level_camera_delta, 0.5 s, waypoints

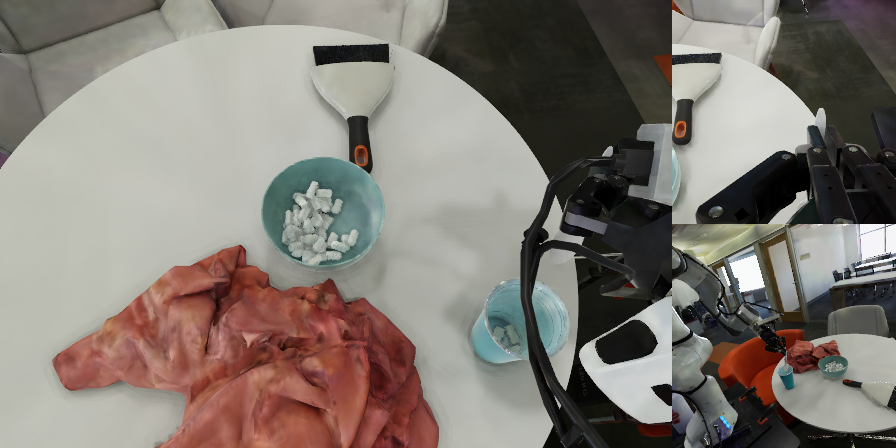R 241 336 217, 7 52 85, 100 -3 -6, 8. Camera 606, 0 89 45, 100 0 0

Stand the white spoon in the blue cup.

R479564448502501504493
